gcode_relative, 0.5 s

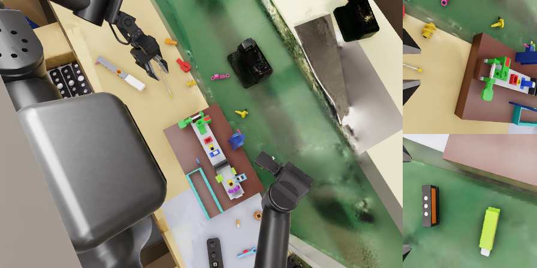R 445 -245 60, 9 -24 -97, 94 34 1, 96. L 240 329 153, 16 -59 -79, -97 -26 0, 33. Camera 192 -67 973, 8 16 -98, 88 -48 0

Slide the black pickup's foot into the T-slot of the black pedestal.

T1 G91 G1 X1.2 Y0.2 Z-7.5 A0.0 B0.1 C0.2 S83.4
T2 G91 G1 X0.0 Y1.0 Z-0.7 A0.0 B0.0 C0.0 S32.3
